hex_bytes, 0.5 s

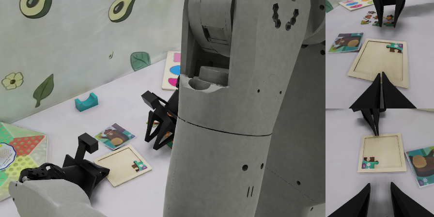R -24 788 898, -57 69 -44, -55 8 83, 35. L -140 806 807, 61 45 65, 73 1 -69, 3. Camera 823, 0 61 80, 100 0 0

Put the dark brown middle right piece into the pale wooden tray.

62C9385B681180D7F9988800800800800800800F56
